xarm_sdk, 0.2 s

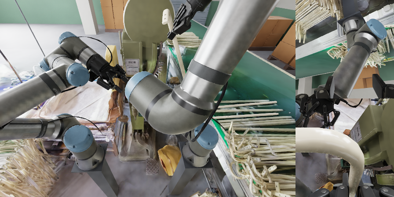R 175 -107 692, 30 42 -86, 95 -12 28, 12. L 127 85 488, -37 -76 -53, 89 -46 3, 61. Camera -334 2 830, 74 -4 -67, -3 -100 2
right.set_servo_cartesian([175.4, -107.0, 691.8, 161.8, -25.7, 91.2])
right.set_gripper_position(121)
left.set_servo_cartesian([127.5, 84.9, 488.2, 176.6, 58.1, 59.8])
left.set_gripper_position(591)

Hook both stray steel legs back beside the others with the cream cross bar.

right.set_servo_cartesian([154.8, -64.5, 701.9, 162.9, -31.3, 86.7])
right.set_gripper_position(0)
left.set_gripper_position(592)
